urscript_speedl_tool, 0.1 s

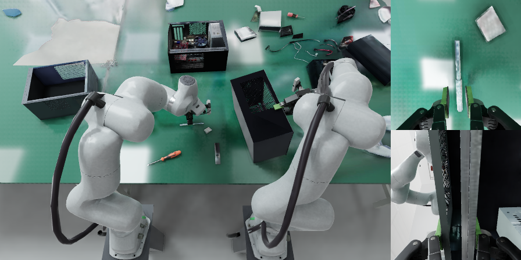R 345 891 591, -97 18 -19, 18 98 3, 44. L -47 1137 682, 0 100 0, 7 0 -100, 28. Camera 1169, -1 88 48, 100 1 0

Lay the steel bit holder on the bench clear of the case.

speedl(in_tool([0.000, 0.000, 0.000, 0.00, 0.00, 0.00]), a=5) # right
rq_move(243) # right
speedl(in_tool([0.000, 0.001, 0.017, 0.00, 0.00, 0.00]), a=5) # left
rq_move(172) # left
